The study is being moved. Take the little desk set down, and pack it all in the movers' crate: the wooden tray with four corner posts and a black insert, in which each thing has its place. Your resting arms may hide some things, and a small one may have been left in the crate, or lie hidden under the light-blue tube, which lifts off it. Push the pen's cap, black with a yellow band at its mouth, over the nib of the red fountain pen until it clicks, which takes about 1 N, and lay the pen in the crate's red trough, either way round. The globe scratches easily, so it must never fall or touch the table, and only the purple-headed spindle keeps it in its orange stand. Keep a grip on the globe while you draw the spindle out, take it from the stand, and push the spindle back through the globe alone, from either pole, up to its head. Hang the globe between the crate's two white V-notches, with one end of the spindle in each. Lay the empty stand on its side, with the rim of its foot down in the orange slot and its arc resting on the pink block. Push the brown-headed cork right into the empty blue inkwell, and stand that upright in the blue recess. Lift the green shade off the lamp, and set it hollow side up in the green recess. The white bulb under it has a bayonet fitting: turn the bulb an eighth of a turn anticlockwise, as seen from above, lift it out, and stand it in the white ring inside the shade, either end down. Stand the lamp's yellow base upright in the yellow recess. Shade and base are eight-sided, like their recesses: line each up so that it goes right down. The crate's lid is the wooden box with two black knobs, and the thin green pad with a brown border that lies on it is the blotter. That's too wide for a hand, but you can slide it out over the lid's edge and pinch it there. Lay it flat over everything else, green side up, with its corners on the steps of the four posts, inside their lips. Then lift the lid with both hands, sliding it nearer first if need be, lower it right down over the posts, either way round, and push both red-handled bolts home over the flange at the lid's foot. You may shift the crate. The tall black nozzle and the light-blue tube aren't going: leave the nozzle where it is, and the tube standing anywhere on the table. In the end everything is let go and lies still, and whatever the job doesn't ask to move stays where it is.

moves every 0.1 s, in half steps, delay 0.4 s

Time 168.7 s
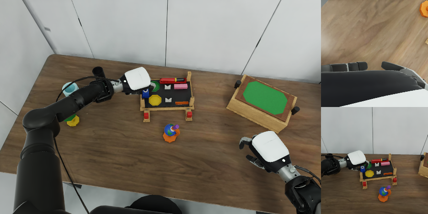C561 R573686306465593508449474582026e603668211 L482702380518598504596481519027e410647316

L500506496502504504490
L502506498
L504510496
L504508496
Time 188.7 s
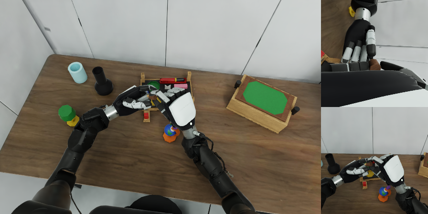C561 R492654343416528546476404515020e561689262 L492655344566432467548503588037e416686279

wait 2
R506500497 L479518508502498502500
R512498497498500498490 L458536517505496506500
R503520524488498483490 L420544521523484522530
R492540553480498470490 L393544518541474538530e397456477
R483554576475498459490 L376536510550472549515e380444469
R475556585474498453490 L374538504551472559505
R472558588474496447490 L375532500547476561505
R472556588474494445490 L379528498545480563500
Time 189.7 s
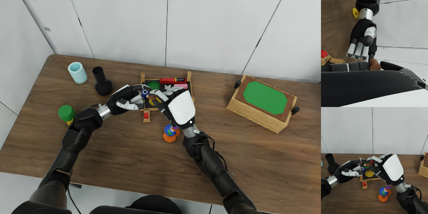C561 R491656346417536543470407520020e562687265 L483660346573443463543495590056e409684278

R473552584475494440490 L377524500542482568500
R475546579475494438490 L379522498538484568500
R475540565479494442490 L379522496536488572500
R478532553484496445490 L380522493532490573500
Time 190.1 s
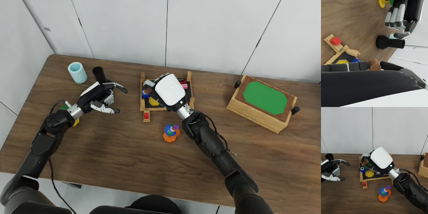C561 R486672364438573528438432539020e562676283 L458668348594497467531475592063e388672270

R484530532490496465490 L380522493527492575500
R488530517496496482490 L382522491525494576500
R495528509499498492490 L390518490518496572500
R500530502e499492506 L398518487514496567500
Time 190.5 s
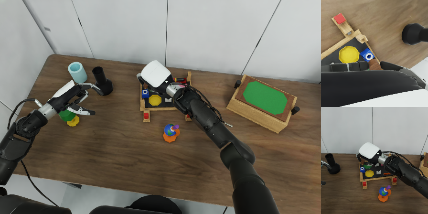C561 R484682376468594513418466546020e558664297 L437673349588544481536468588063e376660264

R500520498e505492506 L420524491510496553500
R502514500 L443532490505498542500
R504506504 L475532493500498522500
R507504505 L497530492499500506500
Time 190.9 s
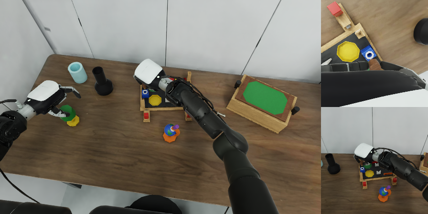C561 R482688379480598509414478546020e552657303 L415678349554584495548474584063e367647258

R504502504 L504518498
L502510498
L500504498
hold
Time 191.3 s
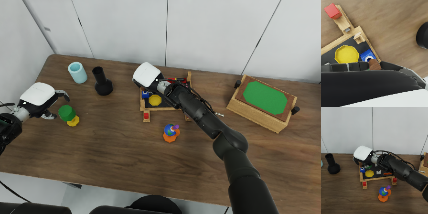C561 R481691378480598509413479545020e552657303 L405682348531595501552482584063e365642255

hold
hold
hold
hold
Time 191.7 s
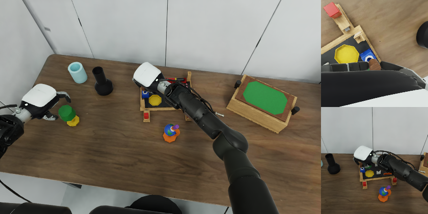C561 R481691378480598509413478545020e552657303 L406683348531595501552482584063e365642255

hold
R502506500
R504512502502500498490
R504514502
R502512500
R500510500
R498510498
R498510498
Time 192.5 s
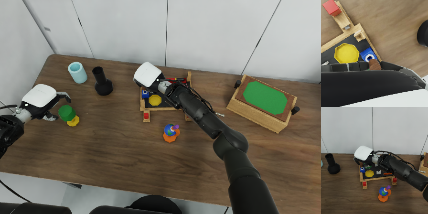C561 R482692379481598510413478545020e552657303 L406683348532595500552482584063e365642255

R498512498
R498512496e502496504
R497514494e502496504
R500500500500500500490
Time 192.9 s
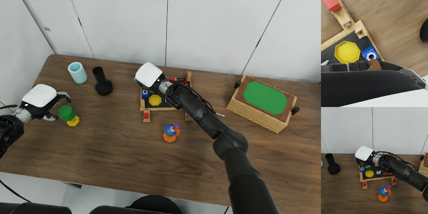C561 R483693380481598511414479546020e552657303 L406683348531595500552482584063e365642255

R500500500
hold
hold
hold
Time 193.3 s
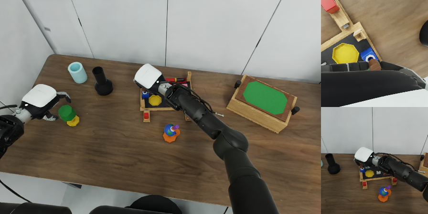C561 R481694379480597511413477544020e552657303 L406683348531595500552482584063e365642255

R500494500
R500484500
R502488500
R500490502
R500494502
R500496502
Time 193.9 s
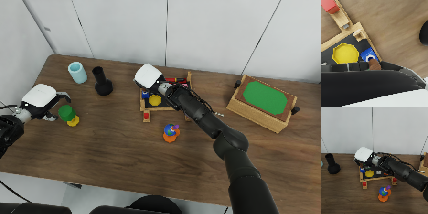C561 R482694379481598510413478545020e552657303 L406683348531595500552482584063e365642255

hold
hold
hold
R500502498502500498490
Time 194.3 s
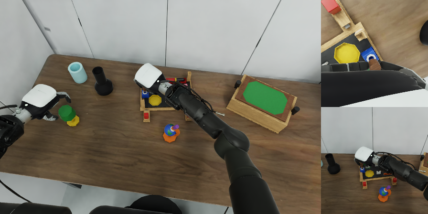C561 R482693379481598510414478545020e553656304 L406683348531595500552482584063e365642255

R501508494501498494490
R501512494
R502514498
R502514498
R500514498
R498512498
R500512498
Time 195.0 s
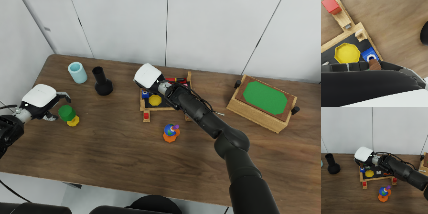C561 R482693379482598510413479545020e553656304 L406683348531595500552482584063e365642255

R500514496
R500518496
R498522496
R499526494
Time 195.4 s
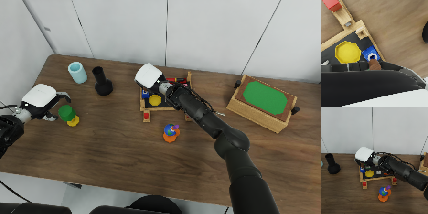C561 R483694380482598511413479545020e553656304 L406683348531595500552482584063e365642255

R500500500500500500490
R500500500
hold
R500504498
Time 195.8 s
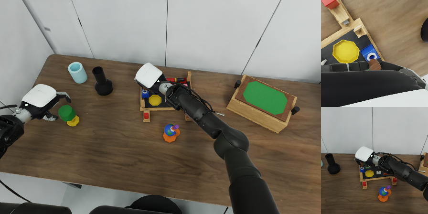C561 R482694381481597513414477545020e552656304 L406683348531595500552482584063e365642255

R500506498
R500498498
R500488498
R500490498
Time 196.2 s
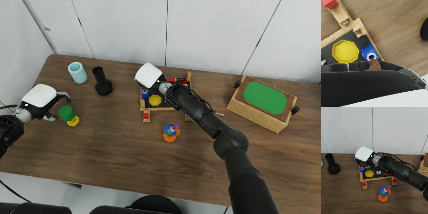C561 R482694381481597513414477545020e552656304 L406683348531595500552482584063e365642255

R498492498
R498494500
R500496500
R500496500
hold
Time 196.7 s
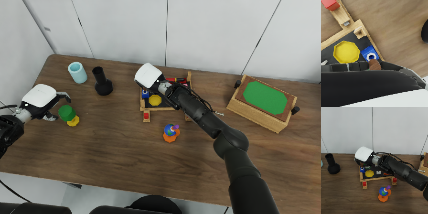C561 R482694380482598512413479545020e552656304 L406683348531595500552482584063e365642255

hold
hold
R498502496
R497504490498500500490
R496506486496500500490
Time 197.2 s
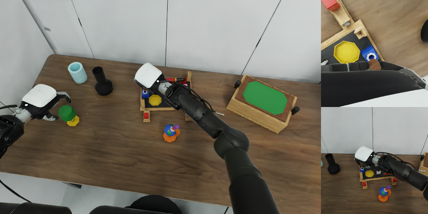C561 R482693380482598512413479545020e552656304 L406683348531595500552482584063e365642255

R499506490
R502512496
R502514498
R502514498
R500516498
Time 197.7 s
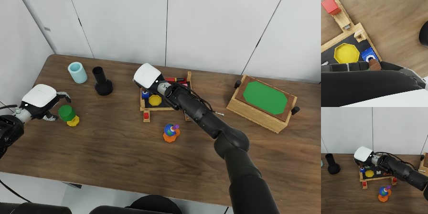C561 R481693378482598511413479544020e553656304 L406683348531595500552482584063e365642255

R500514498
R500514498
R498514496
R498516496
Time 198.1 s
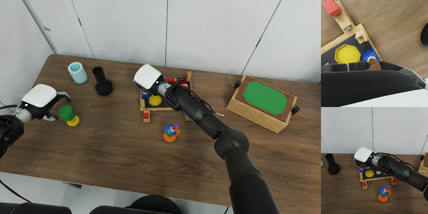C561 R482694378482598511413479545020e553657303 L406683348531595500552482584063e365642255

R498518496
R498518496
R500516496
R500514496
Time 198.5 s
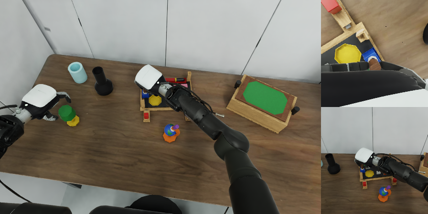C561 R482695379482598511414479546020e552657303 L406683348531595500552482584063e365642255

R502514496500498498490
R501516494
R503518494
R503520494
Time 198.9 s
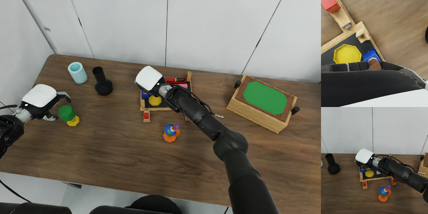C561 R482697379482598511414479546020e552658303 L406683348531595500552482584063e365642255

R505522493
R505522491
R500500500500500500490
hold
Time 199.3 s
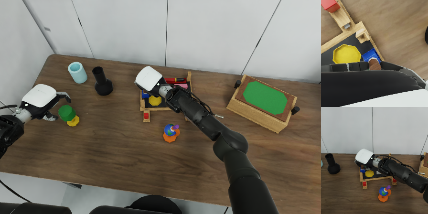C561 R482697379481597512414478545020e552658303 L406683348531595500552482584063e365642255

hold
R500504498
R500504498500500500530
R500504498500500500530
R500504498500500500517
R500504498500500500506
R502502500
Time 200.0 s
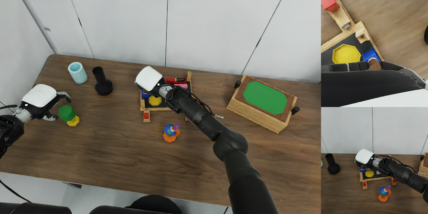C561 R482697379481597512414477545022e552658302 L406683348531595500552482584064e365642255

hold
hold
R502484498 L504510500
R504472498 L506518499
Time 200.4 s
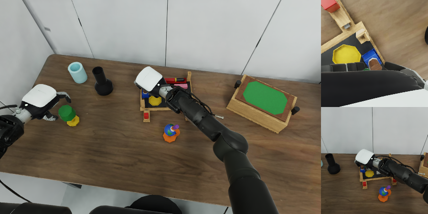C561 R482697379481597512414477545037e552658302 L406683348531595500552482584064e365643255

R502468498 L506520499
R506470503 L504518502
R506474503 L504514502
R504474502 L506510501
R502474502 L506508501
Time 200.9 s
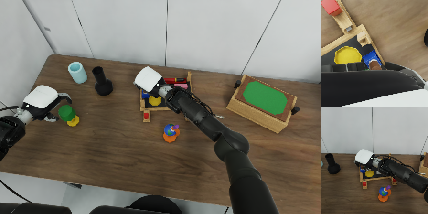C561 R482695377481598511413478544037e553658302 L406686347531595500552483584064e366644255

R502478504 L504506502
R502480504 L502508502
R504480504 L504508502
R502482504 L504506502500500500460
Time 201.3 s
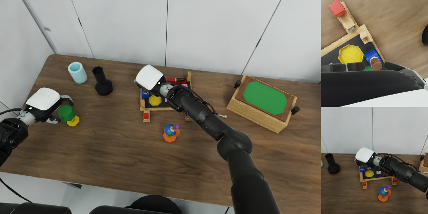C561 R483693377481598511413479544037e555657302 L407688347531595500552483584064e366646255

R500488504 L502502502500502500460
R500492504 L500498502500500500460
R500492504 L500498502500500500460
R500492504 L502498502500500500460
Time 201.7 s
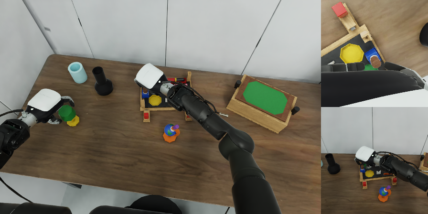C561 R483690377481598511413478544037e556657303 L407690347531595499552483584055e367647255

R500494502
R500496502
R502496502
hold
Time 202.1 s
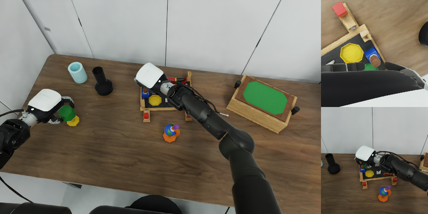C561 R483690377481598511413478544037e556657303 L407690347531595499552483584055e367647255

hold
hold
hold
R503492488501500510534 L500478500
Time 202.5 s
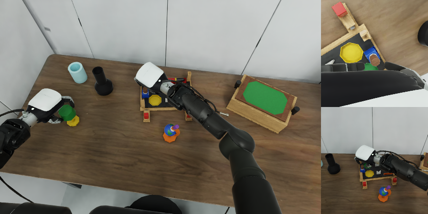C561 R484689377481598511413478545037e557656303 L407690347531595500552483584054e367647255

R507482477500500522534 L500456500
R516476464502500534517 L518438500499502488490
R523476455503500540506 L532428502498502478490
R529472450503502542500 L569444502493502457490
R530468448503504542500 L599458503489502437490
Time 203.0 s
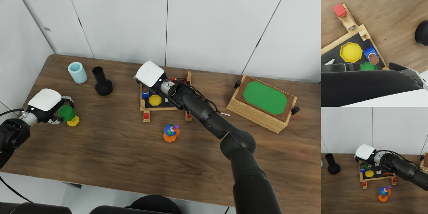C561 R483685376474596512415472544065e559658301 L408688347532595498552484584054e367646256

R530464446505504542500 L613466503484502429490
R530464444506502540500 L615472503480504428490
R530464446506502538500 L613470503478506428490
R530466446506504536500 L611470503476506428490
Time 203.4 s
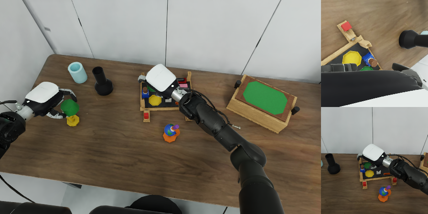C561 R487678368449585515426448543067e568666292 L419676347558581493546475585054e368647258

R530464446506504534500 L611470502470508429490
R530464444506504534500 L613470499468510429490
R530464448508504531500 L613470499464514434490
R528466448509502529500 L614468497463516436490
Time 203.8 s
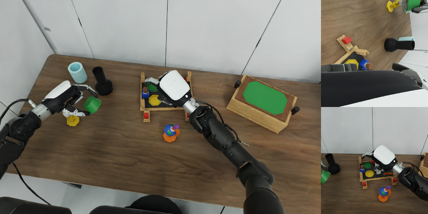C561 R492670359431570520441430541067e573674282 L439670346587546481536469588054e375659262

R527470451509502525500 L614466497459520440490
R525472455506502521500 L614466495457522440490
R520476460506500519500 L604468496460524450490
R518476462508500517500 L596470495461524458490e559520542
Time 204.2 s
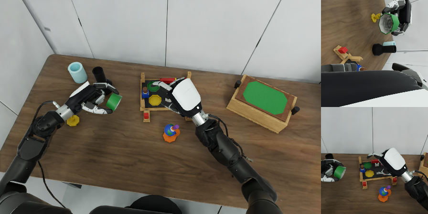C561 R498660349417549526461415537067e576680270 L462664346594489468529479593054e389674269

R510482467506502517500 L578474497468520467490e539504538
R503484470506502515500 L564484497475516477490
R488494483505500509500 L544492499482510484490
R477502495503500506500 L530492501489506489490e506492519
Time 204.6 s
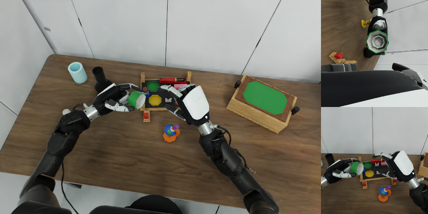C561 R502654342412538529472410533067e577683263 L479658344580451464538494592054e402681275

R482504498 L514494502495502494490e492488515
R490504499 L504500502
R496502498 L496500504
L496498504
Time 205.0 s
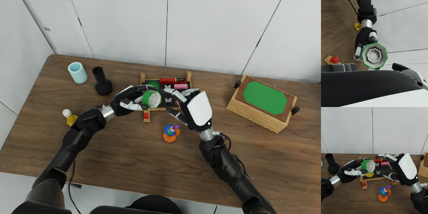C561 R502651338410529531480407529067e576686259 L490655343567434466547502588054e409683280

L496498504
L498498502
hold
hold
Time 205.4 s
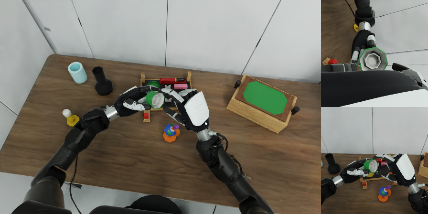C561 R500652338409529531480407530067e574686260 L492655343566433466548503587054e408681282

hold
R490504501
R482508502
R478508502500500502500
R482506504
R484504504
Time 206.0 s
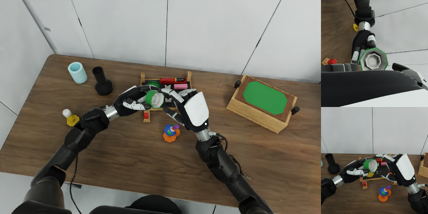C561 R500652338409528531481406529067e573687260 L492655343566433466548503588054e408681282

R487504506
R485502506
R487502506
R490500503502500500460
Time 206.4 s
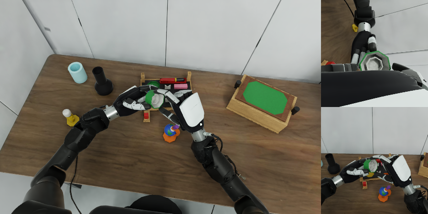C561 R496654339409528531481406529067e570687260 L492655343566433466548503588054e408681282

R496498502502500500460
R498498502500500500460
R498500502500500500460
R498500502500500500460
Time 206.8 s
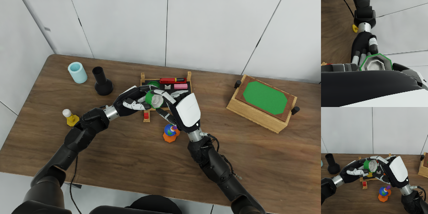C561 R494654339409527531482406529058e568688260 L492655343566433466548503588054e408681282

hold
hold
hold
hold
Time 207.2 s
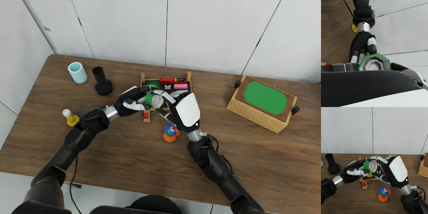C561 R494654339409527531482406529058e568688261 L492655343566433466548503588054e408681282

L500500500500500500527
L500500500500500500527
L500500500500500500519
L500502500500500500506
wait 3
